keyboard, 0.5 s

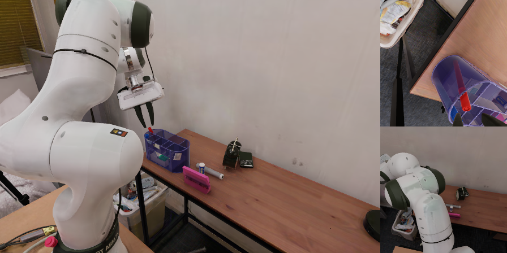R -179 470 882, 28 82 -50, 94 -35 -4, 30. Camera 616, 0 48 88, 100 0 0

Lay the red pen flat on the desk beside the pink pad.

> d2 f16 s4
